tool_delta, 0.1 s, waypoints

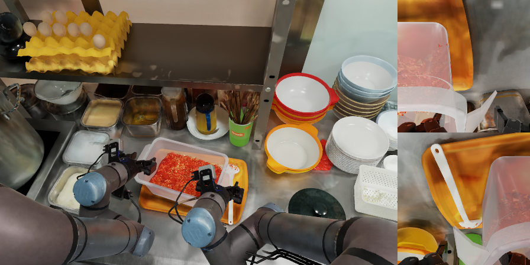R 47 834 429, 26 64 72, -94 0 34, 70. L -232 842 534, 26 64 72, -94 0 34, 70. Camera 957, -4 80 60, 100 5 0

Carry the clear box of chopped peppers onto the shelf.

R500499500500500500460 L501501501500500501460
